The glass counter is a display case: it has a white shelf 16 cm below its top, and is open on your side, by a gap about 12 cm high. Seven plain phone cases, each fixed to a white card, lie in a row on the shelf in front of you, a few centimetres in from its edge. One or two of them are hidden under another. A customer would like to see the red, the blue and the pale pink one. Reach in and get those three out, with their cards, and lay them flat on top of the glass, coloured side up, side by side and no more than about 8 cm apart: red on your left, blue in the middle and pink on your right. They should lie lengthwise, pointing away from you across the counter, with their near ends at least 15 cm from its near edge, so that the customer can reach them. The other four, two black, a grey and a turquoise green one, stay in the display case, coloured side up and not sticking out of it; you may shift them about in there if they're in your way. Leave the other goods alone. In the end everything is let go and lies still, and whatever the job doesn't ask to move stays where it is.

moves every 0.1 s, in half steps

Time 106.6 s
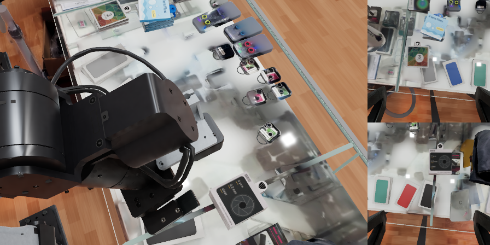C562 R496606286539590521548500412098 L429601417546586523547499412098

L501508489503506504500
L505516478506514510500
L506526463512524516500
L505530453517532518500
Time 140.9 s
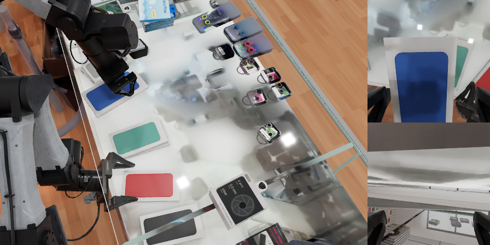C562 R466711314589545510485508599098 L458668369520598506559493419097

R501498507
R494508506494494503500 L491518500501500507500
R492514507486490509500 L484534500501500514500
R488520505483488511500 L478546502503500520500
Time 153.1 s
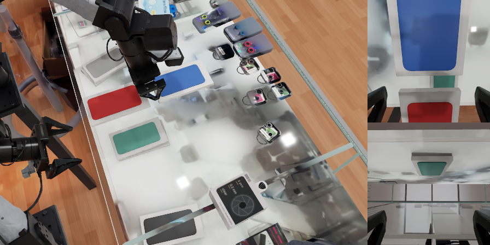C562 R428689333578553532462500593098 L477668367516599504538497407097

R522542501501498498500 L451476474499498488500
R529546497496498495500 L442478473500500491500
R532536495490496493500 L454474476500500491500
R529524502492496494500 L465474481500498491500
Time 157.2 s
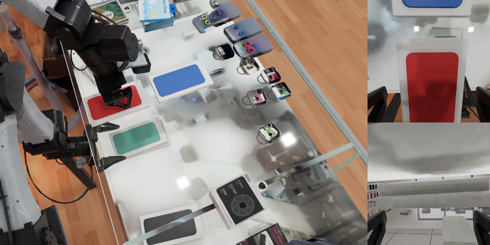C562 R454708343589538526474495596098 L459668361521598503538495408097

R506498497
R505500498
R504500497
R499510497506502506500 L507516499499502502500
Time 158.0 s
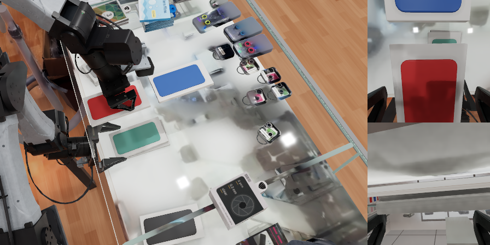C562 R455708343589538526476491597098 L461671361522597503538494408097

R490516510504498514500 L497540501502502510500
R488512514501494512500 L496536500502502510500
R488512518499492511500 L495536502502502510500
R489510512498492508500 L495534502502502510500
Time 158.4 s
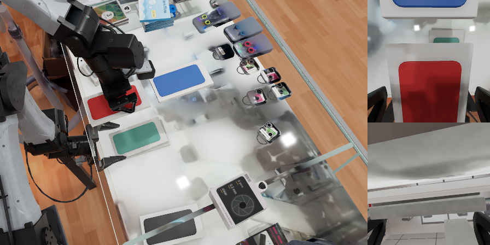C562 R454709345587541528475488596098 L461674361520598504538496408097

R489512508489490508500 L496530500500502509500
R490516502481488506500 L496526500501502507500
R489518499475486505500 L497524501501502507500
R489518499473484504500 L497522501501502507500
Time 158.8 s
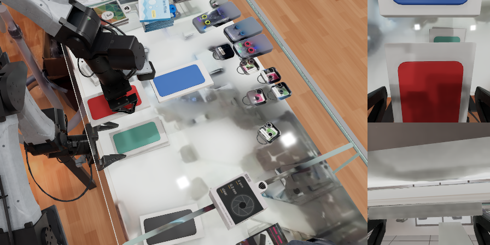C562 R453710346586543529470495595098 L461675361519598504538496408097

R491516500479488505500 L497522501501502507500
R492514498486492506500 L498516499
R494512499492496507500 L500508500
R494510499494496506500 L503502499
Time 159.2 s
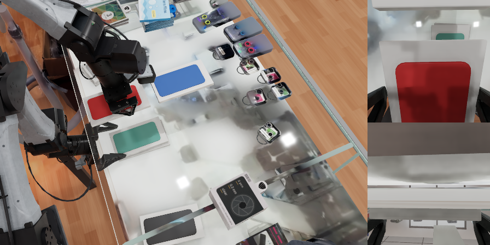C562 R453711346585544529467501594098 L460677361516599504537498407097

R493510501496498507477 L503500499498500499478
R494510499496498507477 L503500499498500499478
R496508500499498506487 L500500500500500500486
R496506500499498506487 L500500500500500500486
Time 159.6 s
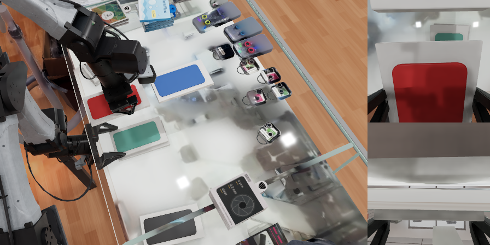C562 R453711346585545529467501594089 L461677361516599504537498407090

R496508498497498505487 L500500500500500500486
R496506498
R496506498
R496506498
R496506498
R496506498
R496504498
R496504498
R496504498
R498504499
R492498498501500498490 L507470499498500490490
R489490494503500495490 L515442497497500480490
R488486496504500493490 L518428496494500477490
R485480494507500488490 L515436497495500479490
R482470495508500484490 L507460499498500487490
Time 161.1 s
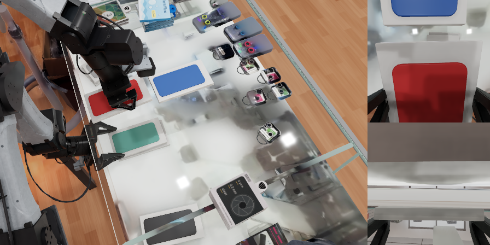C562 R452711345585545529467502594089 L463671361524597503537494407090

R485472499508500484490 L500476521499500493490
R494472503509502487490 L494476542
R503474495511504488490 L496474568500500496490
R507476483510504490490 L493478585501500498490
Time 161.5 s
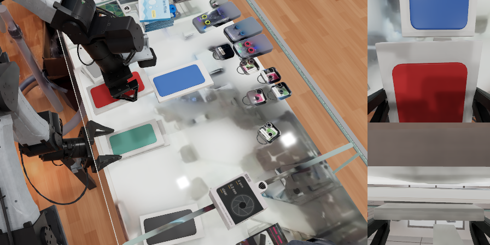C562 R450711343585544529467503594089 L464669368526597503538493408090

R509476475508504489490 L491486577
R514476462508504489490 L500488572501504503490
R516476452507506490490 L514488571
R519476447506506489490 L529488574502504501490
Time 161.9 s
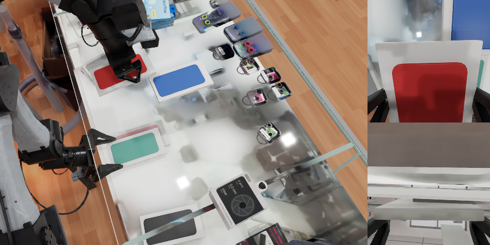C562 R452711337586544527468504595089 L464667379525597504539494408090

R524478442507510490490 L539500571
R527478437509510491490 L543506564502506505490
R528478435511512492490 L547506561500506504490
R528480443511512492490 L553506558
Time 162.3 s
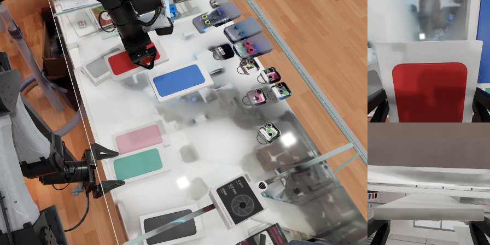C562 R455711323587545522472507596089 L474668392523597504539495408090

R527480453513512493490 L559506554
R529480459513512493490 L560508550501502503490
R528474465513512489490 L561510546
R528470472515512485490 L565510544
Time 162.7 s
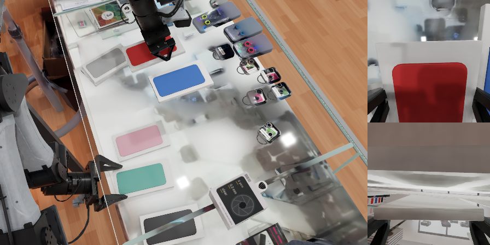C562 R458711314585549517476507597089 L485670400522597505538496408090

R525468484516510483490 L547508534
R522470498516508483490 L538506527
R517470507514506482490 L531504523
R514470512514504482490 L520520518499500506490
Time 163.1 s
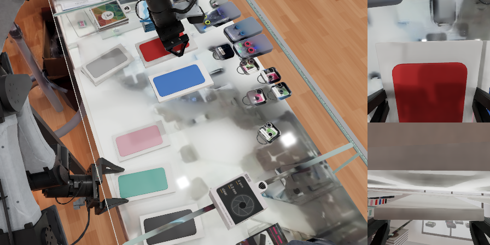C562 R459711312585550515479506598089 L493671404522597505537496407090

R514470512514504482490 L502534510497500510490
R512470511514504482490 L491532504497500510490
R516478513516504483490 L489526503498498508490
R519486510513502484490 L491520504497498505490
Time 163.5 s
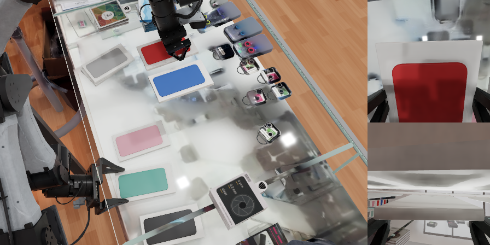C562 R459711312585550515480505598089 L493676405519598504537497407090

R518486505508502484490 L491514504
R518492496498500483490 L493512505
R518494496497500485490 L493508505
R518498496496500486490 L493508505
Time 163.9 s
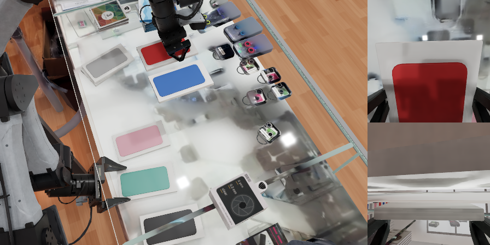C562 R461712314586549516482499598089 L493676404518598504537497407090

R515502497497498489490 L493508505
R514506499496498491490 L493508505
R514508496495498493490 L493508505
R510506494494498494490 L494508503
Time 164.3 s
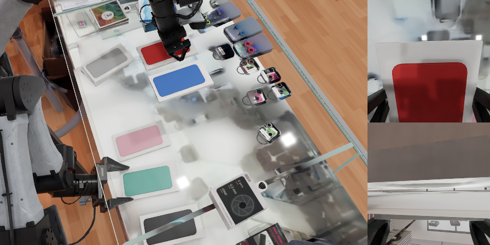C562 R462713314587547517482499598089 L493676405518598503537496407090

R506504494494498494490 L494508503
R503502495496500495490 L495508502
R502502496 L496506500
R502502496 L496506500
R504502497 L496506500
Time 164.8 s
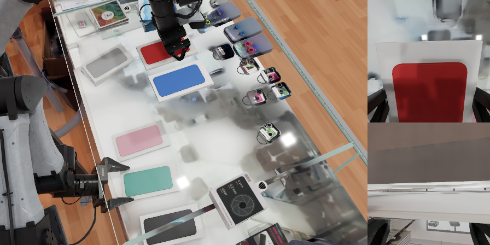C562 R462713314587547517481500598089 L493677405518598503538496407090

L496504498
L496504500
L496506500
L496504498
L496504498
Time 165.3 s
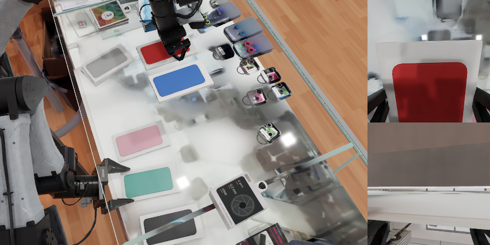C562 R463714313587546516481501598089 L493677405518598503538496407090

L496504498
L496504498
L496504498
L496504498
L496504498
L496504498
R499500502500500500514 L498502499499500502514
R500502500500500500510 L500500500500500500510
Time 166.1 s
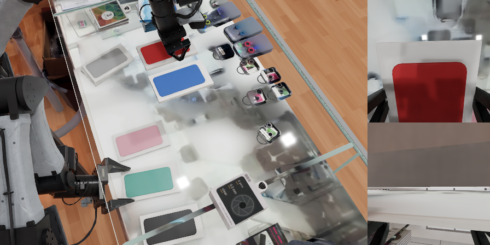C562 R463714313588546516481501598090 L493677405518598503538496407090

R506488501502500492508 L508470502502500492508
R513470493501502480500 L512440504503500486500
R518462492502502476500 L512428504504500484500
R520452492503502470500 L515406506505500478500
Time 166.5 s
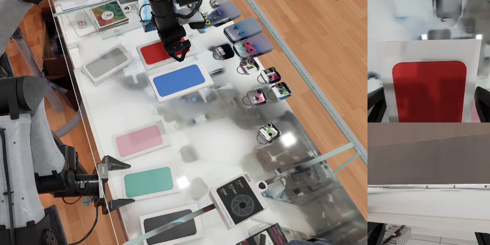C562 R463713314589543516482500598098 L493677405517598503538496407097

R521446491503504465500 L520382506508500472500
R507458495500498470500 L508380502508502472500
R491472500499492481500 L493392496506502476500
R469484511496486491500 L473406488506506480500
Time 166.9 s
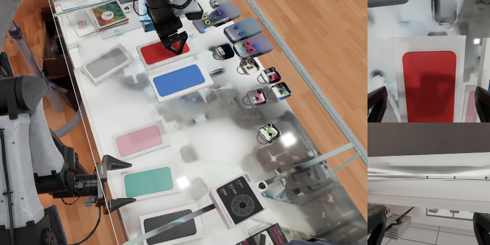C562 R464709314592534517481505598098 L490668405522597504537496407097

R451490519495480497500 L461414484506508480500
R439488538503480506500 L450410478507510479500
R431486556508484518500 L446404474508512477500
R439486558514490521500 L459410476508512477500
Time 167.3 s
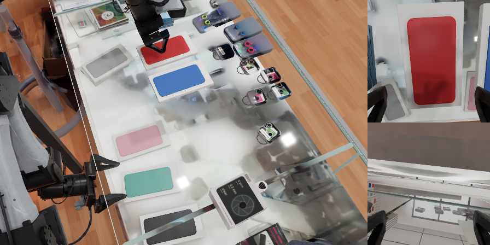C562 R456709317589538523470512595098 L479663402524597505534496406097

R438484565513494527500 L457416475508512477500
R438484562506494531500 L450424471508512477500
R436480565505494532500 L444426470507514479500
R438478569505496532500 L444422468507514474500
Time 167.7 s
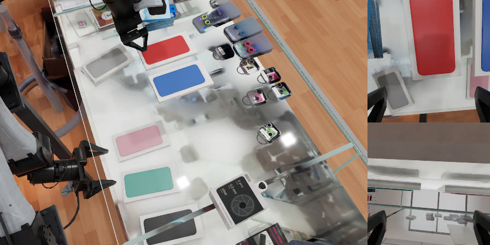C562 R448708326583550525467508594098 L468657399528596506531497405097

R445474561502496530500 L444424465507516474500
R449472557503496529500 L443430463506516476500
R464478542503496520500 L442434460507516474500
R477484526502496513500 L439438461505516473500
